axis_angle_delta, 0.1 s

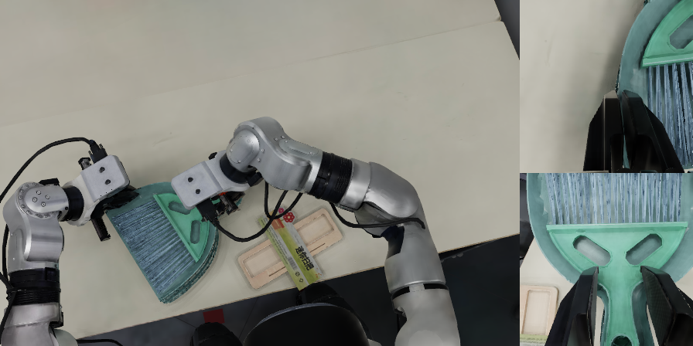R 279 86 115, -24 60 -77, 94 35 -2, 32. L 331 188 96, 15 -65 -75, -97 -24 1, 3. Camera 88 38 937, 26 -6 -96, -23 -97 0

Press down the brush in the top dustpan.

right position: 0.0 0.9 -0.4; rotation: 0.25 -0.53 0.81 0.9; gripper: 3.2
left position: 0.0 0.0 0.0; rotation: -0.95 0.32 -0.02 0.1; gripper: 0.0
